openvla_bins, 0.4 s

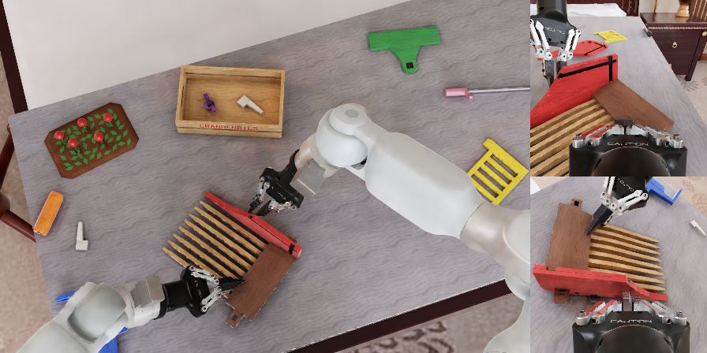R -24 70 1376, -53 47 70, -75 -64 -14, 12. L -46 200 1349, 81 -8 58, 31 90 -30, 0. Camera 1458, 0 -33 -95

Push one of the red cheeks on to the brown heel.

128 128 128 128 128 128 60 128 128 128 128 128 128 0
